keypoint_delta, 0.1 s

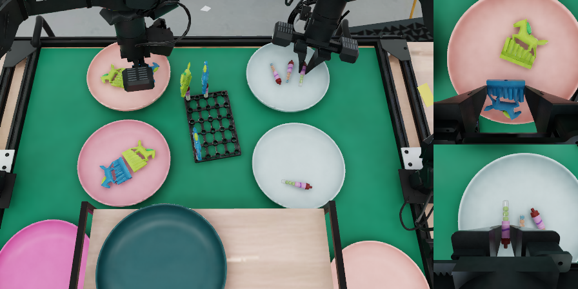R 206 703 491, -15 94 -31, -97 -8 22, 10. L -180 701 480, -7 100 -4, -20 3 98, 54. Camera 749, 0 92 39, 100 0 0

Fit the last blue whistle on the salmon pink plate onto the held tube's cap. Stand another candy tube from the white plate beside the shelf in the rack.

R496489488484502515503501507 L497486496524501463509503542
